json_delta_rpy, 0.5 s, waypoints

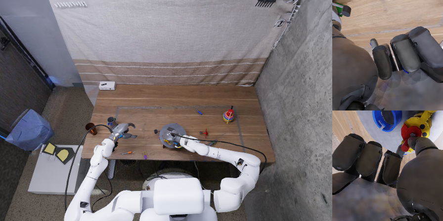R 452 39 128, 23 -5 -97, -78 -61 -15, 10, tips -44 -156 227, -44 -171 228, -22 -142 136, 2 -144 130, 17 -149 127. L 478 274 208, 7 -46 -89, 96 26 -5, 58, tips -79 136 216, -78 204 217, -40 150 120, -16 154 117, 1 158 112. Camera -108 40 1402, 54 1 -84, -1 -100 -2

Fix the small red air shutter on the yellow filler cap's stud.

{"right": {"position": {"x": -5.3, "y": -1.3, "z": -2.0}, "rotation": {"roll": -0.6, "pitch": -0.1, "yaw": 20.3}, "grip": 0.00, "thumb": {"thumb_x": -0.1, "thumb_y": 0.2, "thumb_z": 0.1}, "index": {"index_x": 0.0, "index_y": 0.1, "index_z": 0.0}, "ring": {"ring_x": 0.1, "ring_y": 0.1, "ring_z": 0.2}}, "left": {"position": {"x": 0.0, "y": -0.1, "z": 0.0}, "grip": 0.64, "thumb": {"thumb_x": 0.2, "thumb_y": 0.8, "thumb_z": 0.0}, "index": {"index_x": 0.2, "index_y": -0.4, "index_z": 0.0}, "little": {"little_x": 0.0, "little_y": -0.1, "little_z": 0.1}}}
